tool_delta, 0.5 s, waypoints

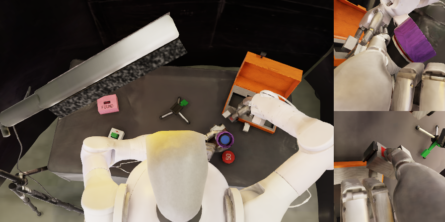R 316 1182 410, -52 78 -35, -52 -61 -60, 28, tips -38 -84 197, -36 -120 196, -18 -80 97, 2 -80 89, 20 -86 80. L 231 1100 280, 76 -49 44, 62 33 -71, 53, tips -45 73 198, -44 139 199, -16 78 99, 5 79 94, 23 83 83. Camera 1272, -1 94 34, 100 1 0

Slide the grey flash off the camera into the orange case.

R605426429547529477488t500500500 L424440498531476481488t500499500
